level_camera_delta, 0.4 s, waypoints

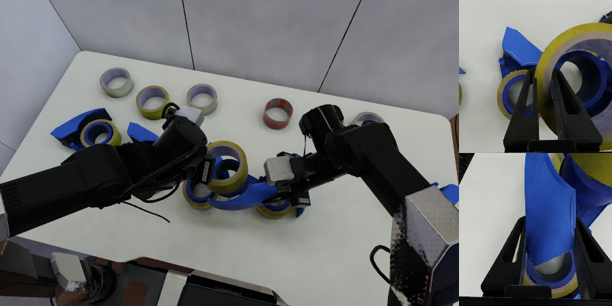R 75 555 171, -70 70 -12, -19 -1 98, 38. L -52 515 235, 38 75 54, 90 -16 -40, 15. Camera 690, 0 91 42, 100 0 0

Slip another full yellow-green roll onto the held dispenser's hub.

R500500500500500500462 L506509503499500501485
